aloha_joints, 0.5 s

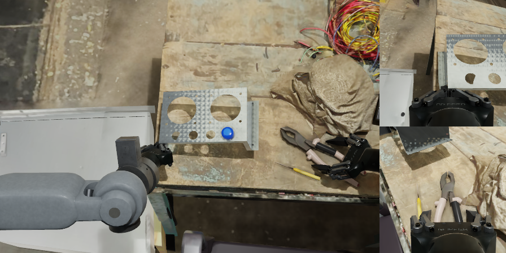R joints -15 41 -37 24 31 22 -74, 522 -481 12, 25 59 -77, 92 -40 0, 73. L joints 32 -78 49 -91 -88 -7 -75, 475 -101 23, 67 -8 -74, 13 -96 23, 2. Camera 147 -228 945, 38 8 -92, 19 -98 0
[0.567, -1.358, 0.862, -1.592, -1.537, -0.114, -1.311, 0.02, -0.255, 0.713, -0.647, 0.421, 0.540, 0.377, -1.297, 0.72]

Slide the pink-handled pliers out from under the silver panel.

[0.537, -1.432, 0.881, -1.529, -1.546, -0.057, -1.415, 0.00, -0.229, 0.590, -0.636, 0.591, 0.554, 0.286, -1.325, 0.81]
